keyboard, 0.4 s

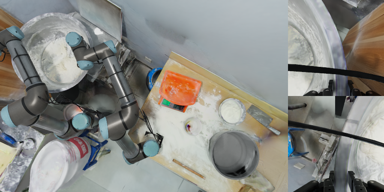R -365 1157 378, -1 100 4, -100 -1 9, 30. L -901 1150 425, -10 100 0, -99 -10 9, 29. Camera 1458, 0 100 8, 100 0 0

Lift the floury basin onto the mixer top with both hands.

R> d12 f1 w9 e1 x30 L> d13 r1 w16 e1 x29
